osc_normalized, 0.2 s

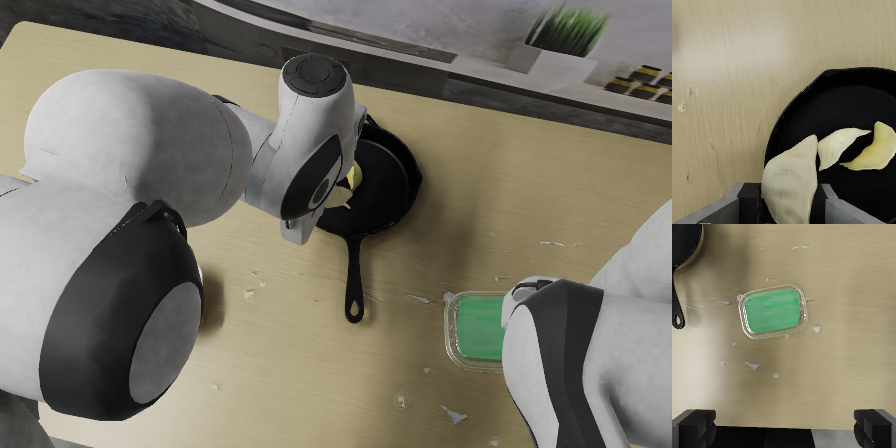R 326 -211 300, -2 1 -100, 1 -100 -1, 78. L 537 118 110, 2 -1 -100, 98 -19 2, 24. Camera 97 3 946, 43 9 -90, 21 -98 0

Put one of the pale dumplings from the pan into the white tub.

[0.000, 0.000, 0.000, 0.000, 0.000, 0.000, -1.00, -0.242, 0.253, 0.008, -0.009, -0.016, -0.361, 0.45]
